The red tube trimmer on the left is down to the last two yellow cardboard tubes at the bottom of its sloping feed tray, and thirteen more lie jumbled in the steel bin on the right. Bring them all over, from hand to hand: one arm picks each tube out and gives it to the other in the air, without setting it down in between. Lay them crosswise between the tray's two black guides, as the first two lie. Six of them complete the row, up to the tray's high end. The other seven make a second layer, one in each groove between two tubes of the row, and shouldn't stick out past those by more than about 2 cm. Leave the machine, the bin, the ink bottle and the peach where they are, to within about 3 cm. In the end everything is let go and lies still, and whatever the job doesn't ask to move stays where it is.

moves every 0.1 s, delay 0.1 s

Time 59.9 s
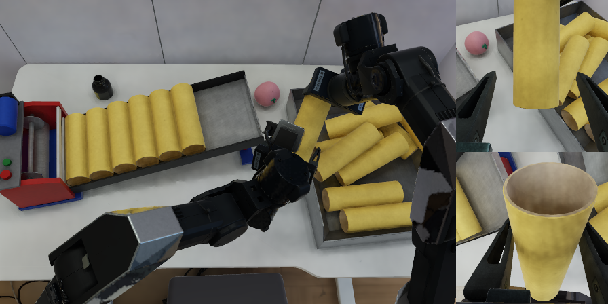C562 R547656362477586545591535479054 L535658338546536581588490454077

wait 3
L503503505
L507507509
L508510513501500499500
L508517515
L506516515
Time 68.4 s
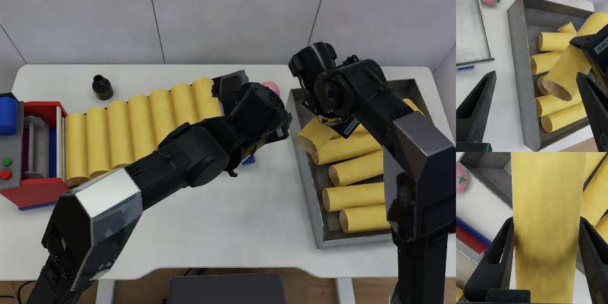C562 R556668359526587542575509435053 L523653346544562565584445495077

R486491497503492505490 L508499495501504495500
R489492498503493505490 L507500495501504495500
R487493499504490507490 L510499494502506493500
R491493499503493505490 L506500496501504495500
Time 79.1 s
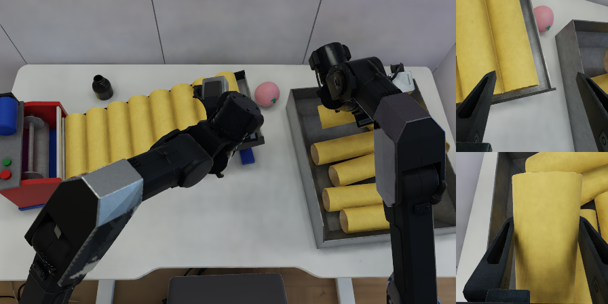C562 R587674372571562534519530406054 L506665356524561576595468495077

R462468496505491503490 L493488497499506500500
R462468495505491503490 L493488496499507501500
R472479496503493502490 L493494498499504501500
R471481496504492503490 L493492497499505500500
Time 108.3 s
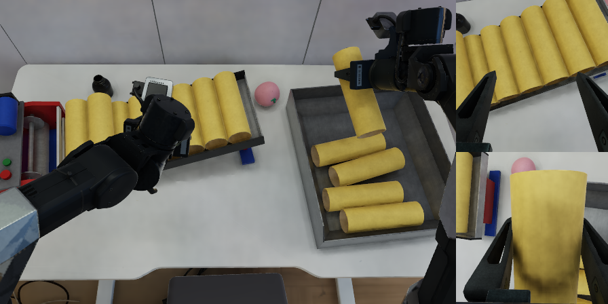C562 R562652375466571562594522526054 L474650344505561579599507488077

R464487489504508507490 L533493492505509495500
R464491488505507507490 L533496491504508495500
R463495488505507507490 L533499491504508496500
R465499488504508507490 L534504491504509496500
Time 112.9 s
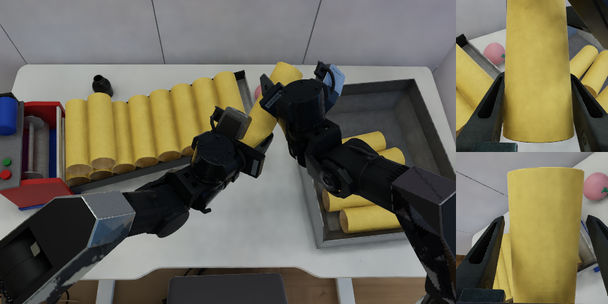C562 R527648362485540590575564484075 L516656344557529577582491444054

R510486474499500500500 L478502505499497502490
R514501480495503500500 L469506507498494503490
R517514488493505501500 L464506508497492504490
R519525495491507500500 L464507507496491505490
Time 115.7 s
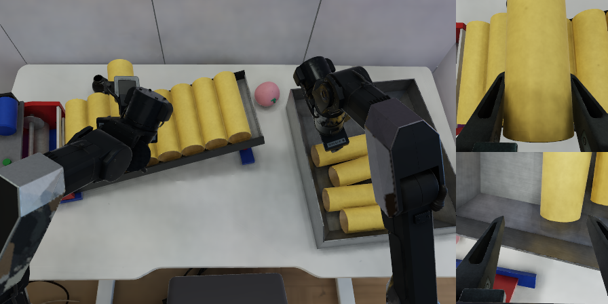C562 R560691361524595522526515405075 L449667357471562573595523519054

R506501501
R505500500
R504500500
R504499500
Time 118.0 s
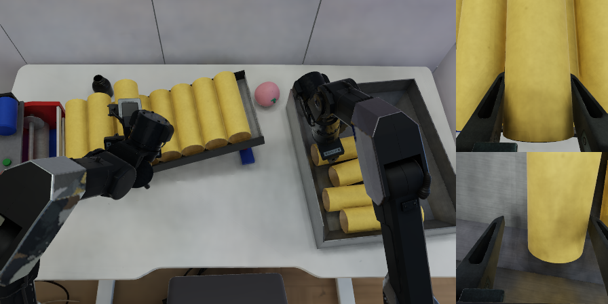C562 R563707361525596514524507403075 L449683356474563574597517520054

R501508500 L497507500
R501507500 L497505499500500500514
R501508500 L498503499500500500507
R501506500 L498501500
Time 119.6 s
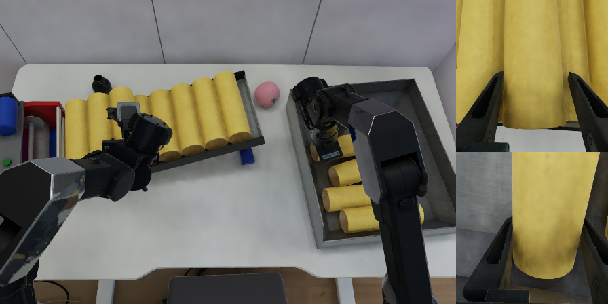C562 R564711361526596513524507403054 L449681354473564572596518519061

R500493500 L510477496501505500517
R500485500 L510482496501508501517
R499481501501498499490 L511485496502509501509
R499479502501497499490 L513486496502511501500
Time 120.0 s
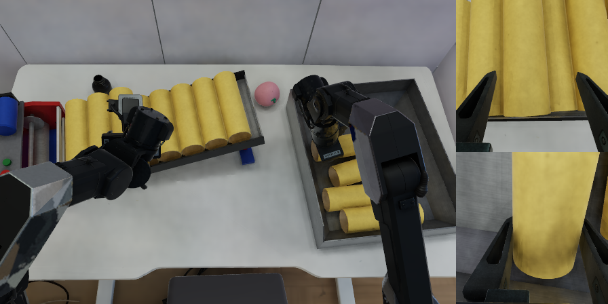C562 R564709361526596512524505403054 L451675353478563574597519513077

R498480501502492496490 L514487496501512501500
R497482501503488493490 L513489495501511502500
R494483498502485491490 L513489495501511502500
R490485497502482491490 L514490495501511502500
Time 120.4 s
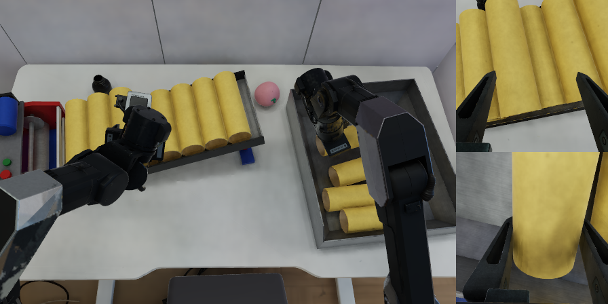C562 R566702362531594517535505406054 L456670352488562578597522497077

R487485497503481491490 L514490495501511501500
R488484496503482491490 L515491495501512501500
R487485496502482491490 L514491495501511502500
R487485496502482490490 L514491495501511502500
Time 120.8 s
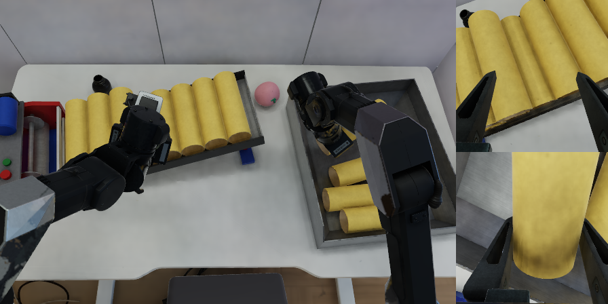C562 R565696361539588529559500419054 L462667351500561579595526480077

R486486496503482490490 L515491495501512502500
R486486495503482491490 L515490496502511501500
R486486494503482491490 L516490496502511501500
R486485494503482491490 L516490496501511502500
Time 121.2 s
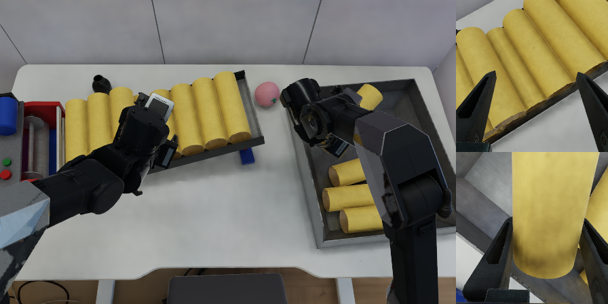C562 R563691360542581541576493435054 L467665349511561579589529465077

R486486494503481491490 L516491496501511502500
R486486494503482491490 L516490496501511501500
R486486494503482491490 L515490496501512501500
R485486494503482491490 L515490496501512502500
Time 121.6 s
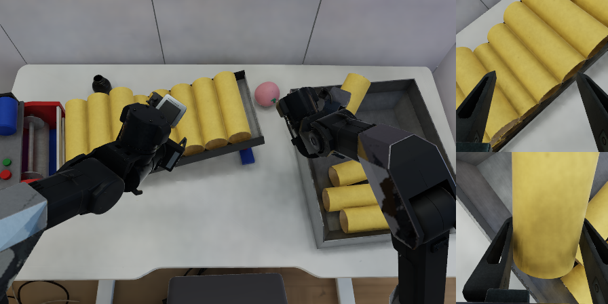C562 R561687359541575552587485453054 L473662348521561577582531453077

R485486493503482491490 L515490496501511502500
R485487493503482491490 L515491496501511501500
R486487493503482491490 L515491496501511501500
R486487493503482491490 L515491496501511502500
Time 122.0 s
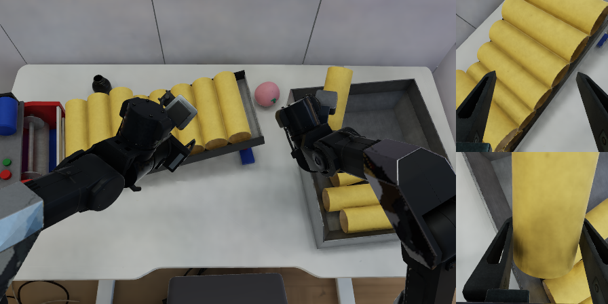C562 R557682357536567565593472477054 L479659347533561572571534439077

R486487493503482491490 L516491496501511502500
R485487493503482491490 L516492496501511502500
R485487492503483491490 L516492495501511502500
R484487492503482492490 L516493496501511502500
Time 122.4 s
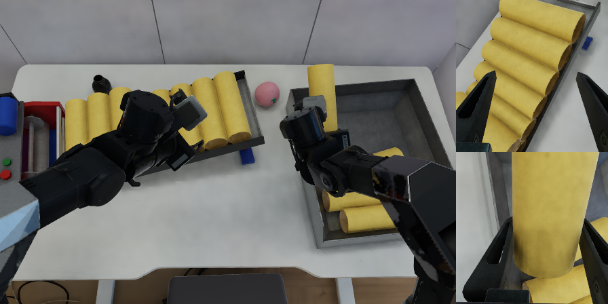C562 R555678355530561573592460495054 L484655345541560568561537430077

R484487493502482492490 L516493496500511502500
R485487493503482492490 L515493496500511502500
R485487493503482492490 L516493496501512502500
R485488491503482492490 L516493496501512502500
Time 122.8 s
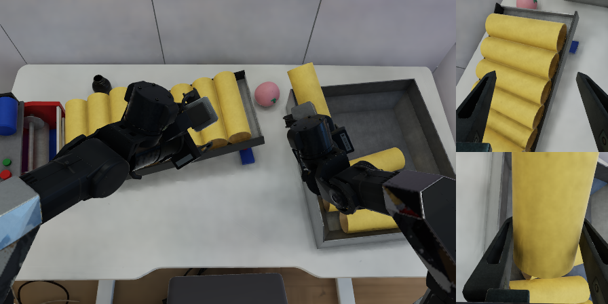C562 R552674354520555581584448515054 L489653344550561561548540421077

R484487492503482492490 L516494496500511502500
R485487492502482492490 L516494496500511502500
R485487492503482492490 L516493496501511502500
R486487493503482492490 L515493496501511503500
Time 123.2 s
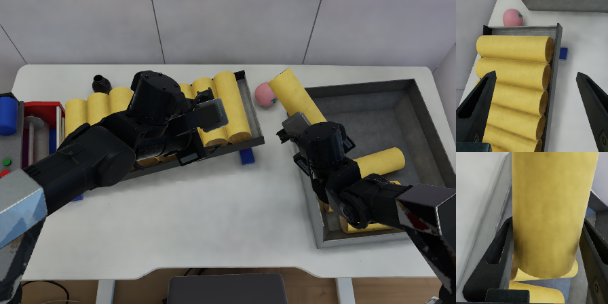C562 R548669351505551586568435534054 L496650343558563552531542415077

R487487493503482492490 L516493496500511503500
R488486493503483492490 L516493496500511502500
R490486493503483492490 L516493496501511502500
R491486494503483492490 L516494496501511502500
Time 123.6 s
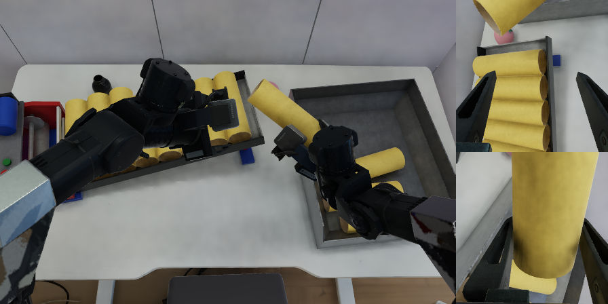C562 R544666349491549587550427546054 L500648342563565544517543412077

R494486495503485492490 L517493496500512502500
R494487496503486492490 L516494496500511502500
R497491497501491496490 L510496498501506501500
R498492497501493496490 L509496497500506501500
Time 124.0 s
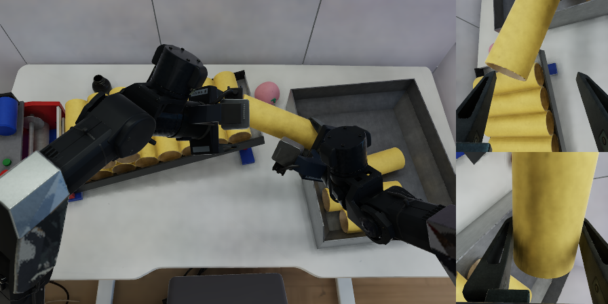C562 R541663346478548585530421553054 L506645341567566535503544410077

R497490498502491495490 L509496496500507501500
R496490498502491496490 L510496498501506501500
R498491499502495498490 L507498497500504501500
R498492499501497499490 L508498497500503501500
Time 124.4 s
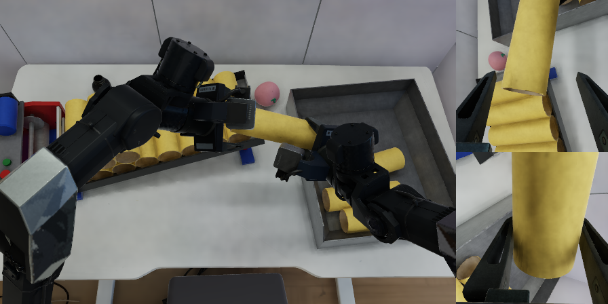C562 R539661345472549582518419555054 L508644340568567530495545411077

R497492498501497499490 L508497497
R496490498501497499490 L509497497500503500500
R496491498501497499490 L508497497
R496493499 L505499498
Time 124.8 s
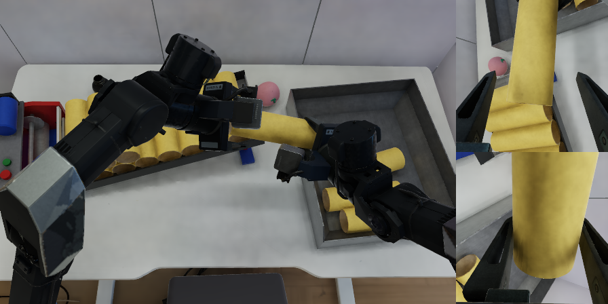C562 R539659345470550581514418555054 L511643340569567528492545411077

R497495499 L503500498
R497497499 L501500498
R497497499 L501501498
R497497498 L501501498
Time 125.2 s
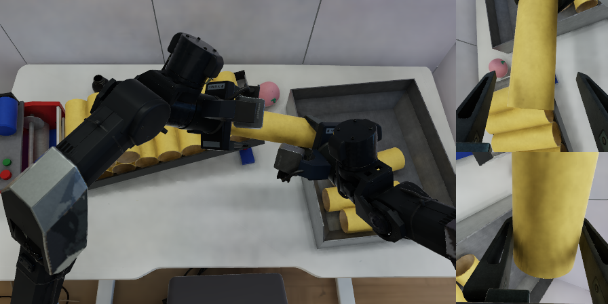C562 R539658345470550581514418555054 L511643339569567527492545411077

R497497498 L501500498
R498497499
R498498500
R499499500
hold
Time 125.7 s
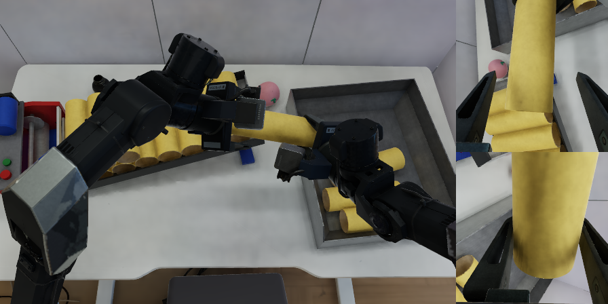C562 R538657345469549582514418555054 L512643339569567527491545411077

hold
L503507505500502500500
L506514509499503499500
L507521513499502499500
L506523515500502500500
L505521512
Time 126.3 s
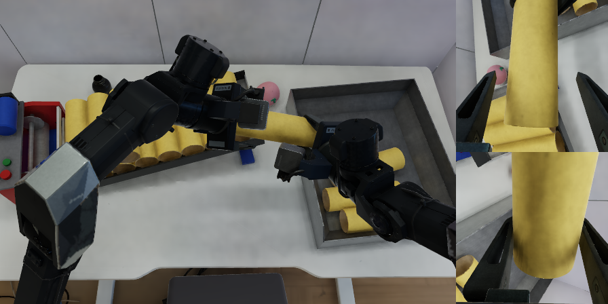C562 R538657344469549581514418555054 L515648342571566524488545412077

L505519510
L504513507500500500492
L502509506500500500492
L501506504500500500468
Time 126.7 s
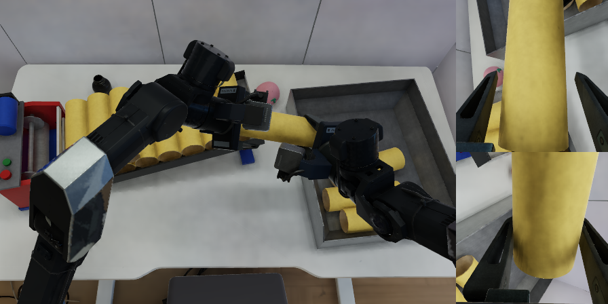C562 R538657345469549581514418555054 L516653344571567523487545411072

L500503503500499500471
L499501502500499500484
L499501501500500500488
L499501502500500500488
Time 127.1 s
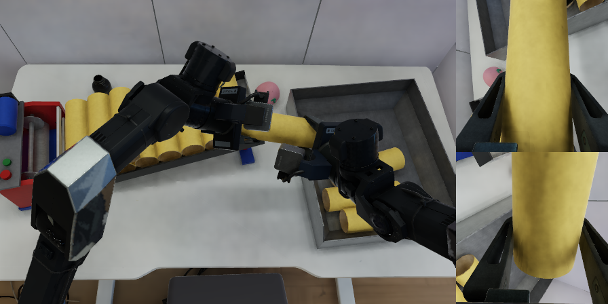C562 R538658344469550581513418555054 L517654345571566523487545411054

L499501502500500500488
R500500500501500500522
R500500499500500500522
R501496491500500500515
R502492484
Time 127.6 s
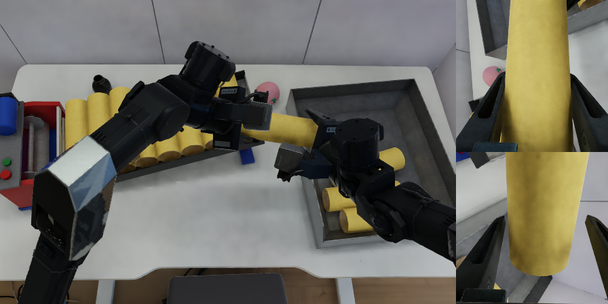C562 R538657344469548582514417554074 L517654345571567523488544411054

R505488477
R507489474499498500500
R517500481496497499500 L492501502500496499490
R525509490494497498500 L484503505500493499490
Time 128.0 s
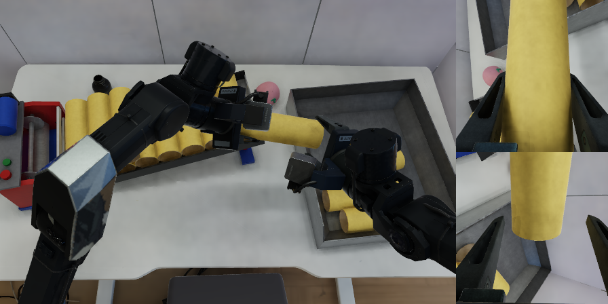C562 R541651335465549580512418555075 L516655346571566524489545411054

R535518500491499497500 L477504506499487498490
R536520504491499498500 L477500507499483497490
R537520507491500498500 L477501504499482497490
R536522509490500497500 L477502505500482497490
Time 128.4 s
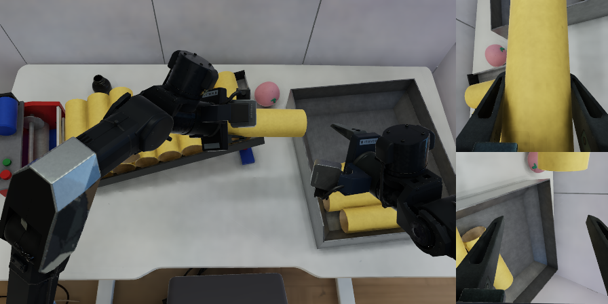C562 R553658336463559572505424564075 L507657349566565538510543410054

R535522510490500498500 L476503505500482497490
R534522510491499498500 L477503505499482497490
R534522509490499498500 L477503505499482497490
R534522509490500498500 L477502506500482497490
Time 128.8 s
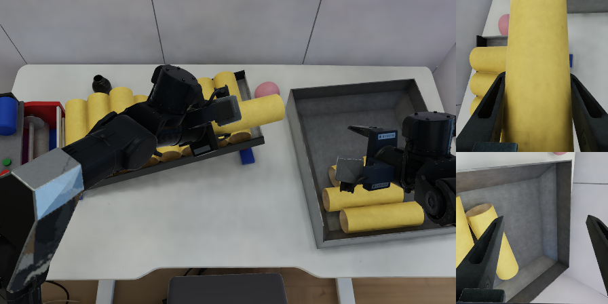C562 R563665339463567564499431572075 L499659351557563552532542415054

R534521510491500498500 L477502506500482497490
R533522509490499499500 L478502506500482496490
R534522509490499499500 L478502506500482496490
R534522509490499498500 L478503506500482497490
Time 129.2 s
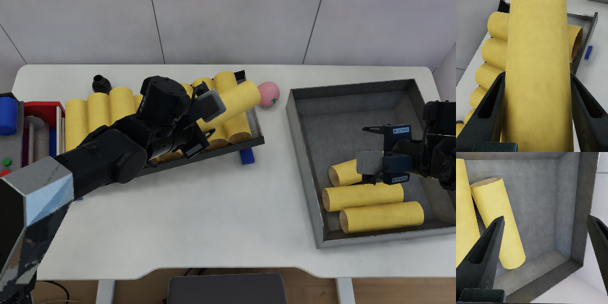C562 R575674343463577553493441580075 L488661354542561567557539428054

R533521508491499498500 L478502506500482497490
R532521508491499499500 L478502506500482497490
R532521507490498499500 L477502506500481496490
R531521507490498499500 L478502506500482496490
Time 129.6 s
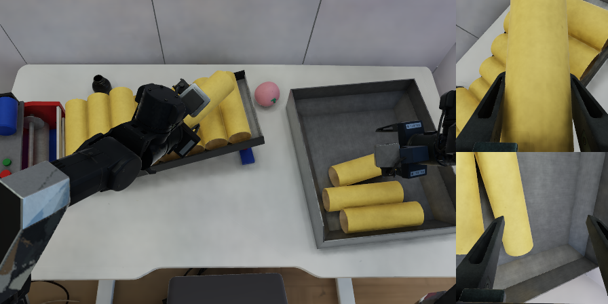C562 R585680346464583543487450585075 L480662356527560575574537444054

R528518507491499499500 L479502506500482497490
R524516505491499499500 L479502506500481497490
R520513504491498498500 L483503504499482497490
R518511503491498498500 L485503504499482497490
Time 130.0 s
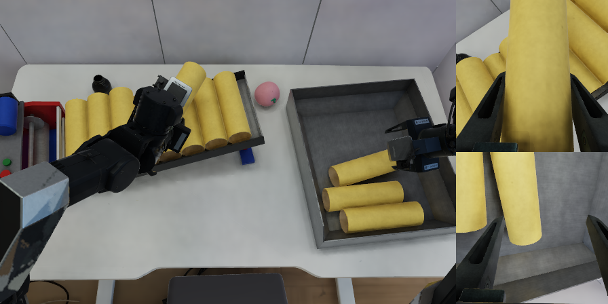C562 R594686349464588530481462590075 L470663358506560580589532469054

R515509503491498498500 L489502504500482497490
R514509502491498498500 L492501504500483497490
R512508501491498498500 L496501502499483497490
R511507500491498498500 L497500502499483497490
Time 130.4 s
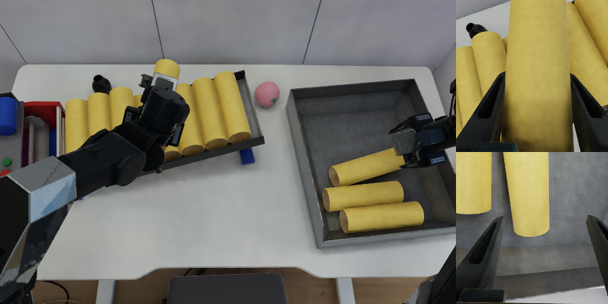C562 R597688350466592519476472593075 L465664359489560579595528491054

R510506501491497498500 L498500502500483497490
R509506501491497498500 L498500502500483498490
R508507502494498499500 L499500502500488498490
R507507502496499499500 L499500502500493499490
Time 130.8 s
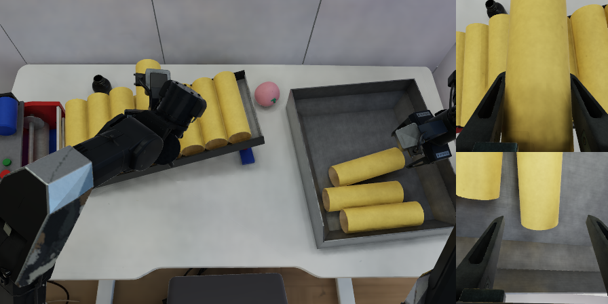C562 R600690350468595508471483594075 L462665359472562574596525515054

R506505500 L499500501500496499490
R504503499
R503502498 L502498501
R503502498 L502498500
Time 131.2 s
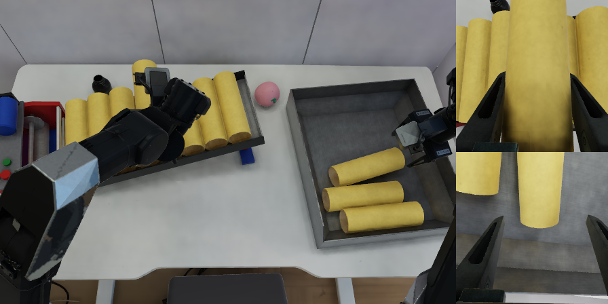C562 R601691351469595505470485594075 L462665360469562572595524519054

R503502498
R503502498
R502502499
hold
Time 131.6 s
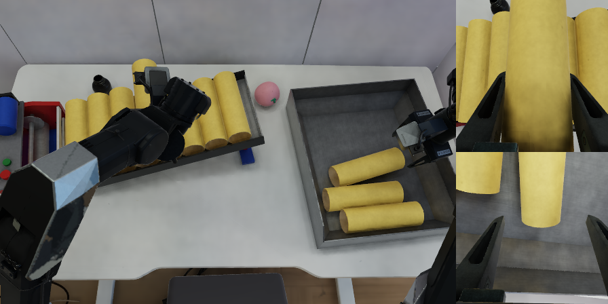C562 R602691351469595505470485594075 L462665360469562572595524520054

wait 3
R500508501 L500511501502501499490
R499516501 L500521503504501497490
R497521501 L496531500504500497490
R496523501 L495533500504500497490
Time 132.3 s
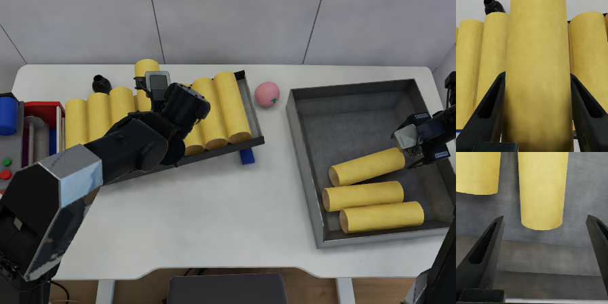C562 R602696351469595505470485594075 L463671361473559576596518521054

R495524502 L494530499
R494524502 L493526499
R493524502 L494520499
R492524502 L495516499
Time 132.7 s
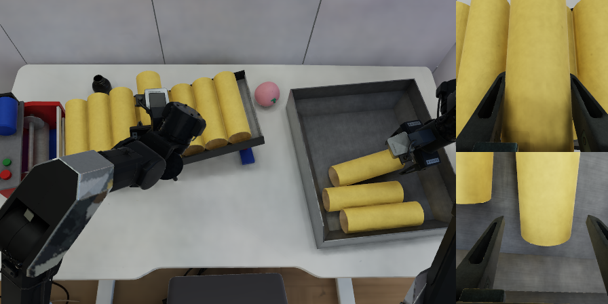C562 R602705352469595506471485595075 L462680361473557577596516521054

R492519502 L496509500499500501514
R491515501 L497504500499500501507
R492508502500498501466 L498502500
R492503502500498501466 L498502500
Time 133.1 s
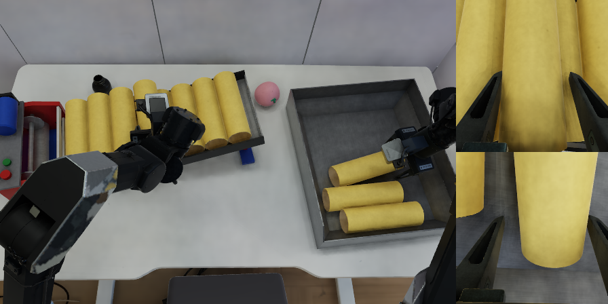C562 R602711352469595505472486595068 L461682361473557577596516521062

R492501502500498500480 L500493498
R493500501500498500488 L502483495
R492500502500498500488 L507472493500501499500
R492500502500498500488 L512463492502502498500
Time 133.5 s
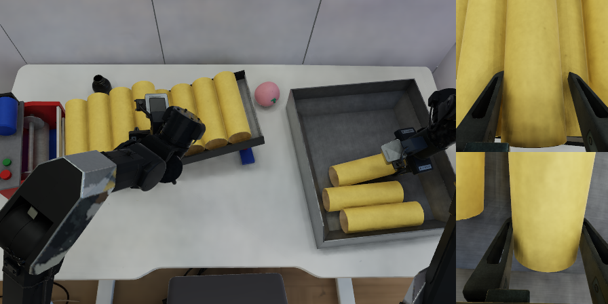C562 R602711352469595505472486595054 L461679359472559575596519521061

R493492502 L516464492501507498517
R495485501 L518469492500511499517
R495472501 L520471492500514499509
R493461501502500500490 L522472492500515499500
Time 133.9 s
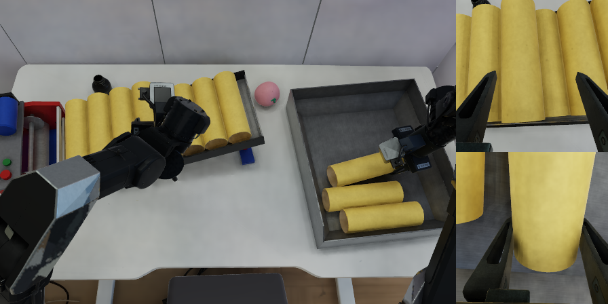C562 R600709352469595503471487595054 L467668357481559578598518510077

R486459503504499500490 L521475493500513499500
R480463503505499501490 L519478494499512499500
R479472502504499501490 L515483495499510499500
R477474502504499501490 L516483495500510499500
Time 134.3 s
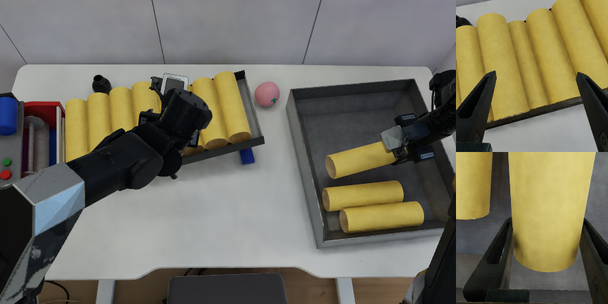C562 R595695353469595507471484594054 L475660354496561579598517492077

R473474501505500502490 L518482494500511499500
R473476501504499501490 L517483495500510499500
R472477500504498501490 L517484495500510499500
R469478501505499501490 L520486493499511499500
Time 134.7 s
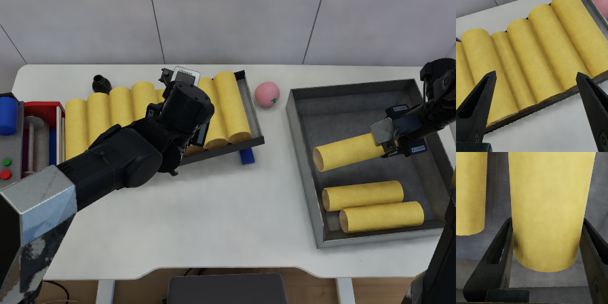C562 R586687353467594511471479593054 L481654353507561579596516479077

R471480501505499501490 L518487494499510500500
R470479501505498501490 L520489494500510500500
R469479501505499502490 L522490493500511499500
R471480502505499502490 L521493493499510500500
